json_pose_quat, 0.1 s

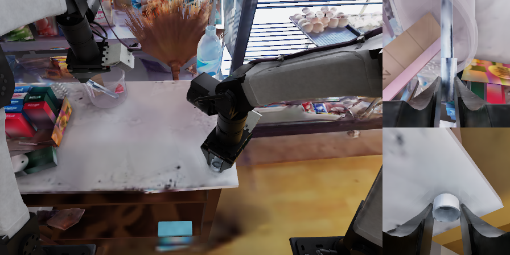R 217 -65 16, 11 -5 -99, -63 -78 -3, 31. L 443 286 110, 20 3 -98, -98 -3 -20, 14. Camera -87 18 546, 62 -3 -78, -3 -100 2
{"right": {"position": [0.217, -0.065, 0.016], "rotation": [0.006, 0.940, -0.335, 0.061], "gripper": 0.031}, "left": {"position": [0.443, 0.286, 0.110], "rotation": [0.080, -0.715, 0.691, -0.063], "gripper": 0.014}}

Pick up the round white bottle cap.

{"right": {"position": [0.218, -0.065, 0.017], "rotation": [0.007, 0.941, -0.334, 0.061], "gripper": 0.000}, "left": {"rotation": [0.081, -0.715, 0.692, -0.063], "gripper": 0.000}}
